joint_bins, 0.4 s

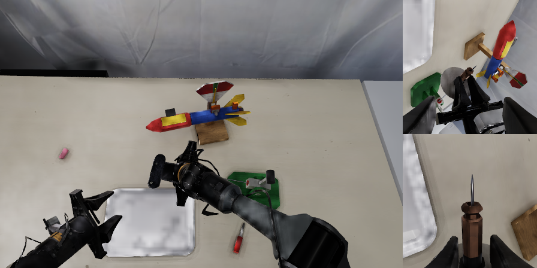R joints 50 106 -74 -18 41 -19, 314 8 134, 44 15 -89, 89 -19 41, 27. L joints -10 37 -18 -54 31 -65, 196 172 205, 70 -52 -49, 67 25 70, 57. Camera -4 -3 926, 48 -5 -88, -2 -100 4

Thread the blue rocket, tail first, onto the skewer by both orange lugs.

131 115 125 131 142 126 72 119 155 105 148 99 115 151
